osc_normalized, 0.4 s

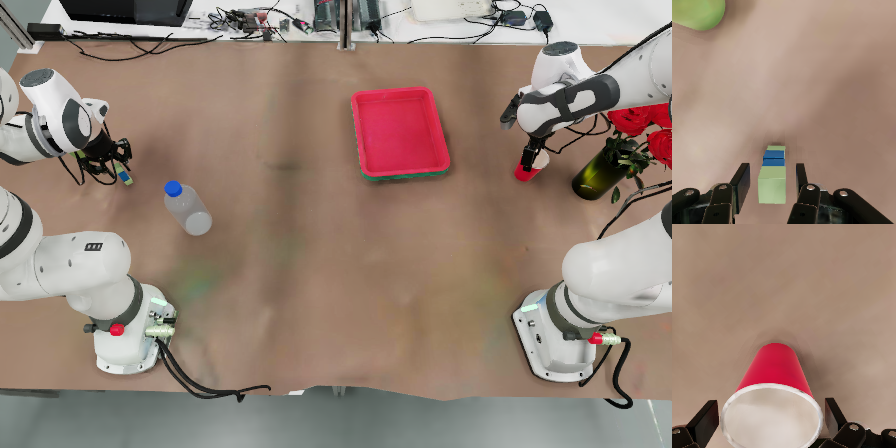R 436 -539 77, -15 -23 -96, 83 -56 0, 88. L 392 652 61, 0 0 -100, 57 -82 0, 42. Camera -239 5 1034, 43 2 -90, 2 -100 -1

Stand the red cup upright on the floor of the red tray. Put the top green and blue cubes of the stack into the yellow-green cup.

[0.000, 0.000, 0.000, -0.001, -0.003, -0.004, -0.99, 0.004, 0.000, 0.000, 0.000, 0.000, 0.000, 0.04]
